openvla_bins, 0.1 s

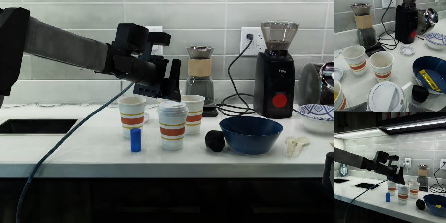R -3 -38 898, 54 10 83, 82 16 -55, 73. Camera 374, 0 -96 -28

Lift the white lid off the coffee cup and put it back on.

129 128 130 128 128 128 250
